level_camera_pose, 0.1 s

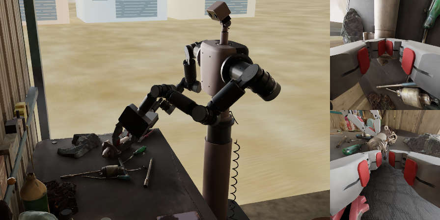R -211 832 1802, -42 25 -87, -90 -1 43, 25. L -251 801 1633, -51 81 28, 71 58 -39, 11. Base. Camera 856, 0 34 94, 100 0 0
R447708701458525413410499543025 L437700658449581528571558461011 B500500500

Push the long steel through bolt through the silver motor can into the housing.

R447708700458525413410499543015 L438701659450582528572557461011
